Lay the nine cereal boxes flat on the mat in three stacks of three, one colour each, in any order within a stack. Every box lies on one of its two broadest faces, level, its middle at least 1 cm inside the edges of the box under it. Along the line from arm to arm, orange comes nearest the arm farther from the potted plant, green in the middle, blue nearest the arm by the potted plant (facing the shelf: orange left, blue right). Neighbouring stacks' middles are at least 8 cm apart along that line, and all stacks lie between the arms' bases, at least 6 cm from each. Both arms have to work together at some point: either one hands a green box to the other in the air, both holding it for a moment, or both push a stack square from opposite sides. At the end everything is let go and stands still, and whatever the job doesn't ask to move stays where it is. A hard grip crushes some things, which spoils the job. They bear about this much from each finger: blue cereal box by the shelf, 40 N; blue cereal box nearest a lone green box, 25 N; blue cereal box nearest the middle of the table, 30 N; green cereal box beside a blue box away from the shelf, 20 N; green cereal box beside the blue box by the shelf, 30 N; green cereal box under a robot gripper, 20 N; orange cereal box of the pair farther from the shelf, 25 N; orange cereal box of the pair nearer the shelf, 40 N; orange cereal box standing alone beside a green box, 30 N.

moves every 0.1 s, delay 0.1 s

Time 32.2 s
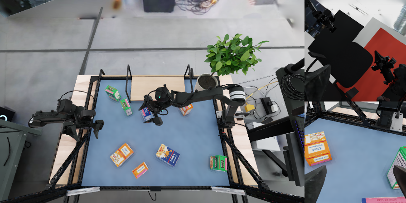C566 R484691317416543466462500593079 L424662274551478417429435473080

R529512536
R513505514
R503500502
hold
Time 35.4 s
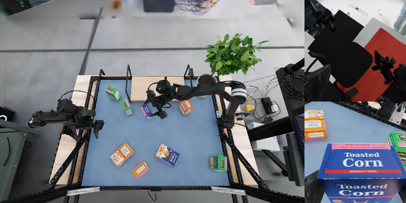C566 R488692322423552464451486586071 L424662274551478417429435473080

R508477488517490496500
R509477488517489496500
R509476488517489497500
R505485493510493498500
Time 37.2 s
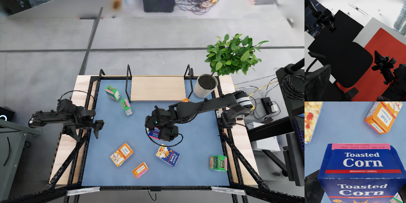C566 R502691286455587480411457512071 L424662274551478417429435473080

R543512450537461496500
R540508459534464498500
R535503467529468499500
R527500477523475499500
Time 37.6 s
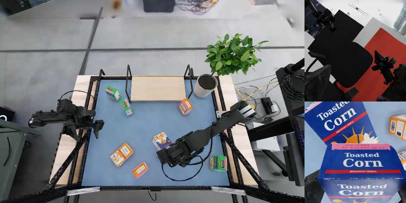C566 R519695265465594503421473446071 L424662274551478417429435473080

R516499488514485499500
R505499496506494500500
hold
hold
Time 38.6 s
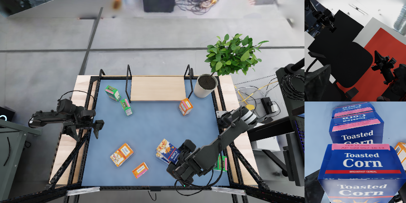C566 R526697259464592517440492420070 L424662274551478417429435473080

R502511496507491499500
R501512498503497500500
R500509500
R499505500
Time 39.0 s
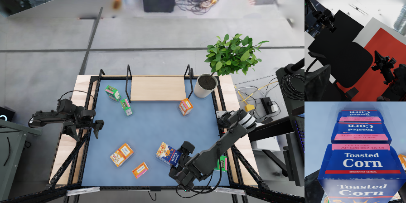C566 R527702258464591522449500414070 L424662274551478417429435473080

R500503500500500500514
R500502500500500500510
R500478501500500500507
R501455501
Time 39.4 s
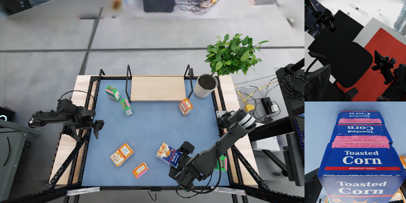C566 R527702257463591521449500414079 L424662274551478417429435473080

R507456500497496493500
R514471500495493486500
R510488499496495490500
R503496500499498496500
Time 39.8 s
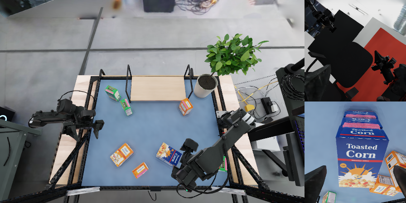C566 R530687257472595516454502411079 L424662274551478417429435473080

hold
hold
hold
hold
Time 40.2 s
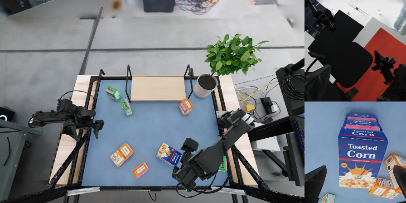C566 R530687257474595516455502411079 L424662274551478417429435473080

R507503497499499498500
R525509492496496492500
R549515485493492484500
R571519481491488477500
R585519482490487473500
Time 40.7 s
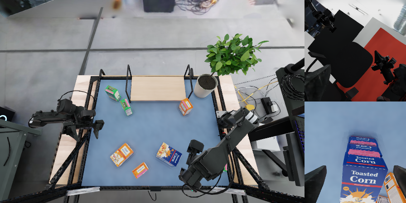C566 R543691253487599508462502408079 L424662274551478417429435473080

R593517488490488470500
R591511495490490470500
R581506501492492473500
R564502503494494479500
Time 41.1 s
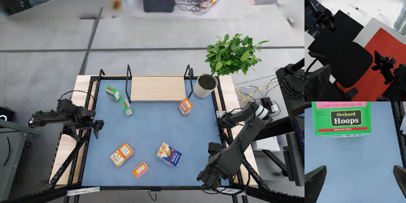C566 R578696249526596494477501403079 L424662274551478417429435473080

R539501503497497487500
R516500502499499494500
R503499500
hold
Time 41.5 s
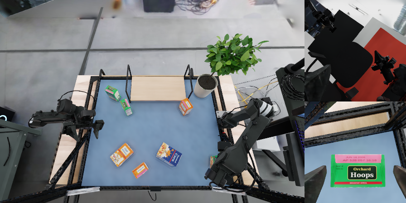C566 R592696250541591492481500402079 L424662274551478417429435473080

hold
hold
R500502501
R500505502501500501500
R499509501
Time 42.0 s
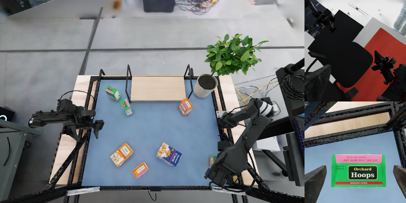C566 R592697250542591492481500402079 L424662274551478417429435473080

R499512500
R500514500
R499515500
R499514500
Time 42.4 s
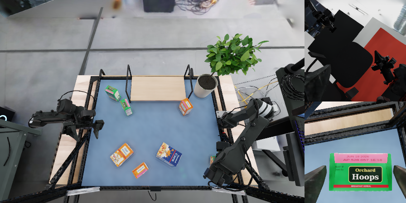C566 R592701250541591492481500402079 L424662274551478417429435473080

R499514500
R499512501
R500510500
R500505500500500500495
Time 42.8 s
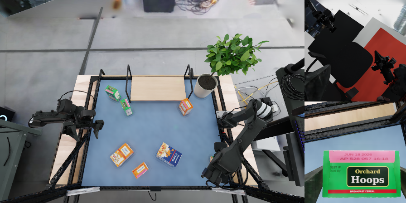C566 R592706250541591492481500402079 L424662274551478417429435473080

R499502500500500500495
R500500501500500500491
R500499500500500500491
R500485501500500500492
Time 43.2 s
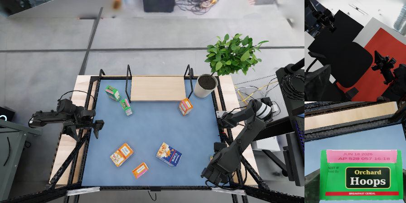C566 R592707250541591492481500402073 L424662274551478417429435473080

R500471500500500500493
R485466512497500508495
R470468523494500515495
R461468529494500520506
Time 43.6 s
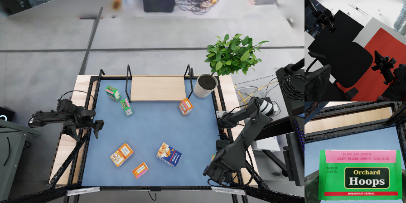C566 R588696253535593490481497402071 L424662274551478417429435473080

R462467529496500520500
R462467528498501520500
R461467528499502520500
R461466528501502521500
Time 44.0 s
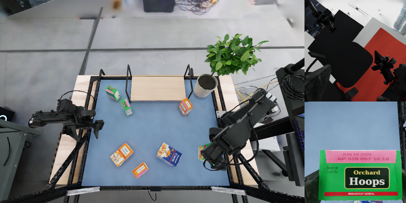C566 R573683265509598485482486402071 L424662274551478417429435473080

R462466529502502521500
R477480518502502512500
R492493507501501504500
hold
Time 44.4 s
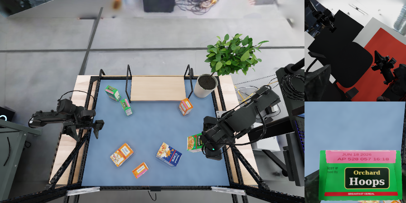C566 R561673274487598487484485402071 L424662274551478417429435473080

hold
hold
R489500503501500503500
R463501514503502511500
R432498533507505520500
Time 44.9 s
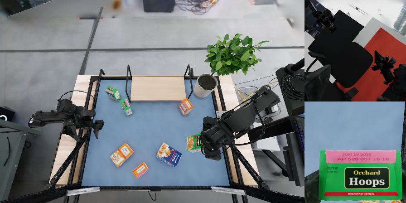C566 R558673274484598487484485403071 L424662274551478417429435473080

R415495553512507526500
R417491566515509525500
R435490566516509520500
R460492548512507512500
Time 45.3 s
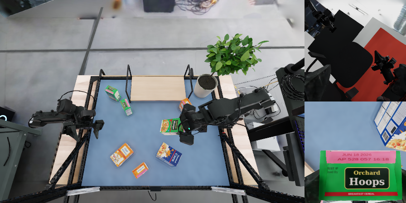C566 R527672296454589506478495403071 L424662274551478417429435473080

R484496521505503505500
R497499505
hold
hold
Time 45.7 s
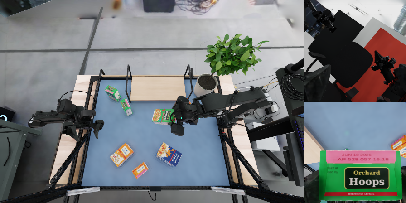C566 R520670305448584514474500403071 L424662274551478417429435473080

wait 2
L501499501
L505496502501497500500
L511493504502494500500
L517489507503491499500
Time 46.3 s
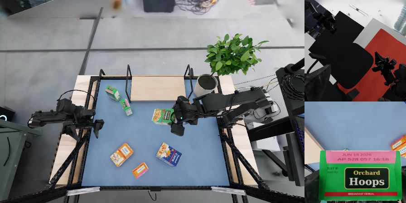C566 R520670304448584514474500403071 L425661275553478418429436471080

L523487510504489499500
L528485512506487500500
L535487514509485501500
L541489517511484501500
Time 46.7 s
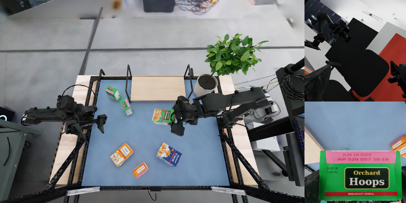C566 R520670304448584514474500403071 L433656278564482425433438458080

L546493520514484502500
L550497522516484504500
L552502524518484505500
L553508525520485505500
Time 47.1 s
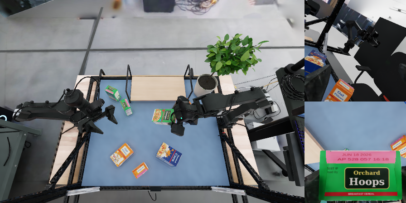C566 R520670304448584514474500403071 L450653286579497439447446434080

L553513526521487506500
L552519527522489508500
L549522527522491509500
L545527526522493510500
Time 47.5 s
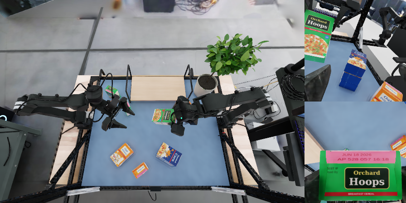C566 R520670304448584514474500403071 L474661297588525459468468411080

L540528525521495510500
L534528522519497509500
L528526519517498508500
L522523517513499507500
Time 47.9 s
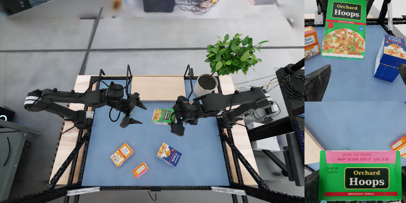C566 R520670304448584514474500403071 L489672307585546474476491403080

L516518512510500506500
L509511506506500504500
L504505503
L501502501
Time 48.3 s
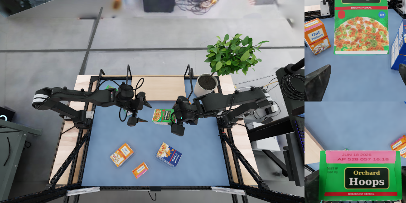C566 R520670304448584514474500403071 L494678311582554480476501403080

hold
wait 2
L504501500500501499500
L507502500
L510501499
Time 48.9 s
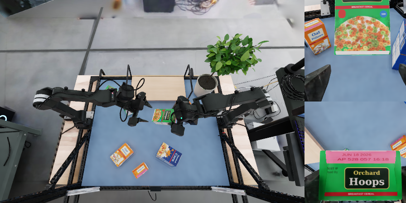C566 R520670304448584514474500403071 L495679311582554480476501403080

L511500497500500499500
L508500498
L507500498
L508500498
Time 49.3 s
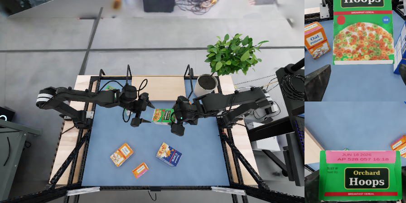C566 R520670304448584514474500403071 L498679310582553480475502403080

L509501498
L506500499
L505500499
L505500498
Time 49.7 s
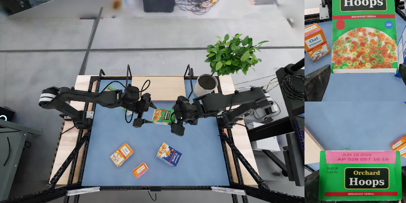C566 R520670304448584514474500403071 L501679310582553480475502403080

L506501498
L506501499
L505499499
L504500499
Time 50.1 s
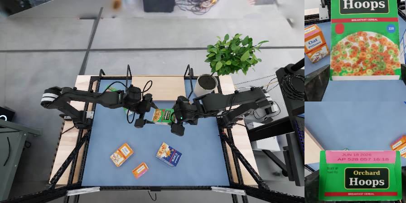C566 R520670304448584514474500403071 L503680309582553480475502403080

L504501499
L504500499
L504500499
L504500499
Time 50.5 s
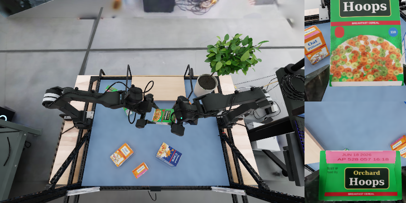C566 R520670304448584514474500403071 L505680309582553480475502403080

L503500500
L503500499
L502501499
L502500499
